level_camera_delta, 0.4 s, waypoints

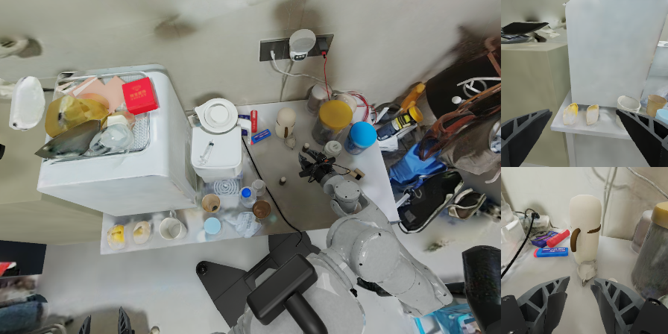R 214 927 403, -40 41 82, 90 2 43, 31. L -386 775 -133, -25 25 93, 97 1 25, 79. Camera 1033, 0 94 35, 100 0 0

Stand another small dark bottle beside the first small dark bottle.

R480512427501448498505
